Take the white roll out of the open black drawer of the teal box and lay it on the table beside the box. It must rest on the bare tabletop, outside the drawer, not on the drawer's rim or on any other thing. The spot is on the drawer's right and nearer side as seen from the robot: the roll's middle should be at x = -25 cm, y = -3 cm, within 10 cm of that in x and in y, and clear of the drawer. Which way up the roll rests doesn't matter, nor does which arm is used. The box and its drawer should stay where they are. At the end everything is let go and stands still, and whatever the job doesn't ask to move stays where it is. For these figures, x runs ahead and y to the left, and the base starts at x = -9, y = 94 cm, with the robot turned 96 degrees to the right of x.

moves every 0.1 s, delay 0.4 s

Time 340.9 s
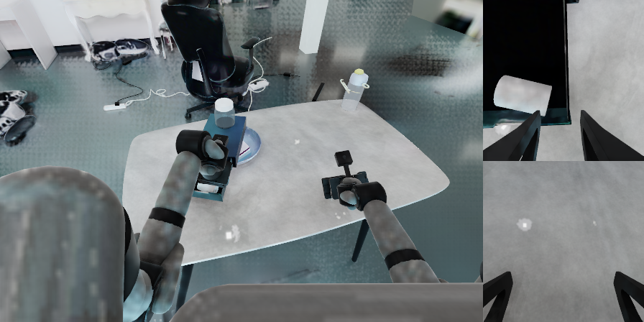C546 R585661381511568573598479505089e577606265 L482644368509592537597500477035e461600277

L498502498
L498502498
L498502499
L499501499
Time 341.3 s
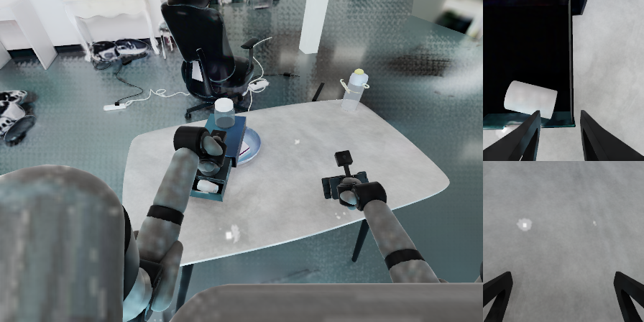C546 R585661381511568573598479505089e577606265 L482641369510591540597500477035e460600277

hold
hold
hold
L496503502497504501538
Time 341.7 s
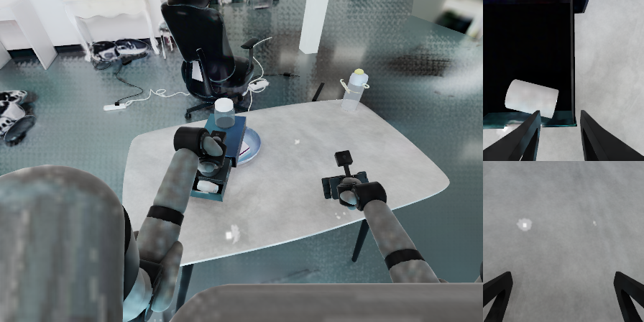C546 R585661381511568573598479505089e577606265 L482642369509592539597500477035e460600277

L492506504494507502538
L488505508494509502525
L488499513496509502506
L493498508497505501500
L493498506497504501500
